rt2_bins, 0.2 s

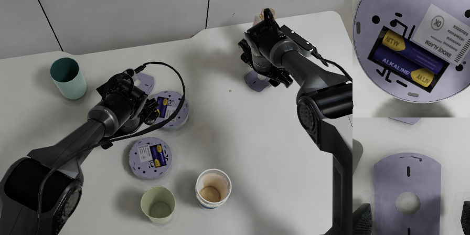R 469 -307 35, 10 -25 -96, -86 -51 4, 72. L 374 71 49, 12 10 -99, 43 -90 -4, 99. Camera 7 18 941, 39 -7 -92, -19 -98 0

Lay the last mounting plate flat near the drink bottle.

0 114 138 126 128 124 155 70 126 131 138 121 130 140 12
